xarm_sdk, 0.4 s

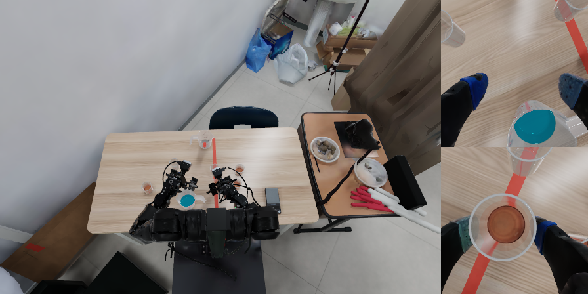R 301 -15 72, 51 23 -83, 42 -91 1, 49. L 308 137 137, 52 -24 -82, -41 -91 0, 70. Camera -171 5 1276, 50 -3 -87, -3 -100 2
right.set_servo_cartesian([300.9, -14.9, 71.9, 179.6, -34.3, 24.8])
right.set_gripper_position(449)
left.set_servo_cartesian([308.1, 137.3, 136.6, 179.7, -34.8, -24.2])
left.set_gripper_position(636)

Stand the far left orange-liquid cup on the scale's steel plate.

right.set_servo_cartesian([269.4, -71.5, 119.3, 179.6, -35.2, 21.0])
right.set_gripper_position(426)
left.set_servo_cartesian([308.0, 137.3, 136.5, 179.7, -34.7, -24.2])
left.set_gripper_position(640)
